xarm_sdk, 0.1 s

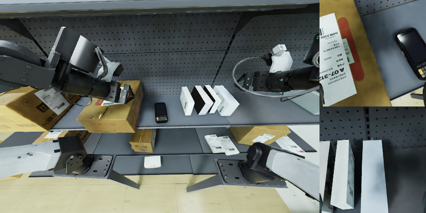R 273 -357 213, 82 0 -57, 0 -100 -1, 98. L 216 178 196, 67 -23 -71, -29 -96 3, 98. Camera -79 3 417, 71 4 -70, 4 -100 -2
right.set_servo_cartesian([273.3, -356.8, 213.3, -179.4, -55.4, -0.5])
right.set_gripper_position(850)
left.set_servo_cartesian([216.4, 178.4, 196.0, 177.6, -45.1, -15.2])
left.set_gripper_position(850)

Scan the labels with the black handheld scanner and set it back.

left.set_servo_cartesian([224.3, 145.2, 201.9, 176.5, -46.0, -7.5])
